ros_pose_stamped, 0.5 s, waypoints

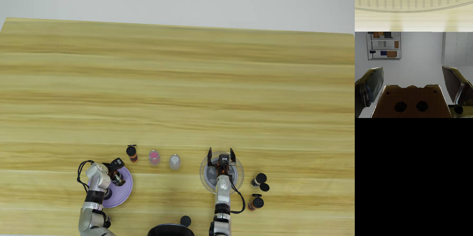R 422 -190 114, 98 1 -20, -1 100 0, 80. L 296 241 91, 21 -26 -94, 69 72 -5, 80. Camera 21 -2 1218, 44 0 -90, 5 -100 2
right_pose: {position: {x: 0.4221, y: -0.1899, z: 0.1144}, orientation: {x: -0.003, y: 0.775, z: 0.002, w: 0.632}}
right_gripper: {position: 0.0798}
left_pose: {position: {x: 0.2961, y: 0.2414, z: 0.0905}, orientation: {x: 0.363, y: 0.917, z: -0.085, w: 0.146}}
left_gripper: {position: 0.0798}

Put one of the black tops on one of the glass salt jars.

left_pose: {position: {x: 0.2883, y: 0.2680, z: 0.0998}, orientation: {x: 0.352, y: 0.927, z: -0.054, w: 0.117}}
